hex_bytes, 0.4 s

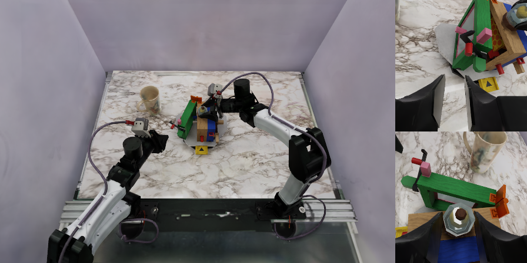R 27 755 533, -95 26 16, 12 -16 98, 43. L -137 790 427, 37 25 90, 87 -42 -24, 27. Camera 951, 1 87 50, 100 -1 0

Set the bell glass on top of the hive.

7FA8058025C07B089EFFF800800800800800800AA5
